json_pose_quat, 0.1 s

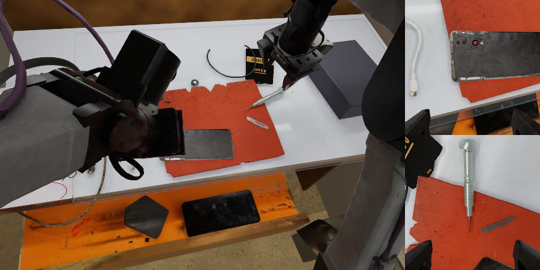R 416 -285 113, 4 -1 -100, -93 -36 -4, 60. L 296 -17 119, 34 -28 -90, -16 -96 24, 60. Camera 56 0 554, 47 -19 -86, -20 -97 10
{"right": {"position": [0.416, -0.285, 0.113], "rotation": [0.009, -0.823, 0.567, -0.019], "gripper": 0.060}, "left": {"position": [0.296, -0.017, 0.119], "rotation": [0.135, 0.972, -0.056, 0.183], "gripper": 0.060}}

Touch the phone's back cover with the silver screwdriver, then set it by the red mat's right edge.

{"right": {"position": [0.415, -0.285, 0.115], "rotation": [0.011, -0.823, 0.568, -0.020]}, "left": {"position": [0.296, -0.019, 0.120], "rotation": [0.139, 0.971, -0.060, 0.183]}}
